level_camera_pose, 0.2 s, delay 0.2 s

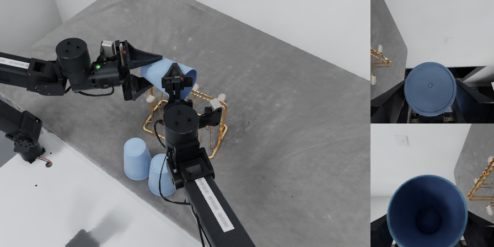R -19 595 541, -8 0 100, -1 100 0, 76. L -58 594 571, 98 2 19, 2 -100 -2, 64. Camera 896, 1 82 58, 100 -1 0
R495649385492500600499600500076 L486649393598502519502400498064

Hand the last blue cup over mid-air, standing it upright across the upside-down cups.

R495649385492500600499600500034 L486649393598502519502400498080
